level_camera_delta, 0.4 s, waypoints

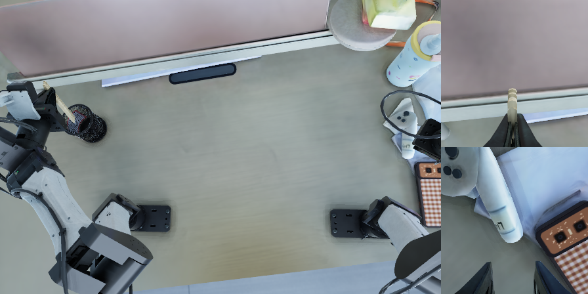R 412 753 174, 9 99 13, 84 0 -55, 32. L -460 632 294, -1 31 95, 100 1 1, 5. Camera 860, -9 97 24, 100 10 0

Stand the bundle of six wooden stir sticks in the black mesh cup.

R500500500500500500501 L494492494511501498495
